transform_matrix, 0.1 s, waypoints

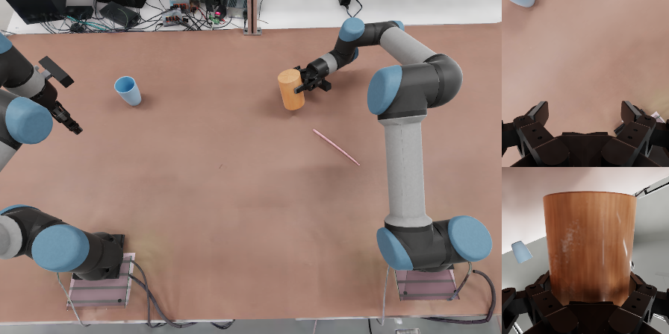R 584 -119 120, -53 85 -1, -78 -48 39, 81. L 328 530 323, -1 -1 -100, -68 -74 1, 85. Camera -117 26 1033, 38 0 -92, -2 -100 -1
right matrix: -0.329 -0.784 -0.526 0.584 -0.217 -0.479 0.850 -0.119 -0.919 0.394 -0.013 0.120; gripper: 0.081
left matrix: 0.736 -0.677 -0.011 0.328 -0.677 -0.736 -0.008 0.530 -0.003 0.013 -1.000 0.323; gripper: 0.085

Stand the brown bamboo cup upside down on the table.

right matrix: -0.161 -0.781 -0.604 0.543 -0.125 -0.591 0.797 -0.054 -0.979 0.203 -0.002 0.115; gripper: 0.041
left matrix: 0.736 -0.677 -0.012 0.328 -0.677 -0.736 -0.008 0.530 -0.003 0.013 -1.000 0.323
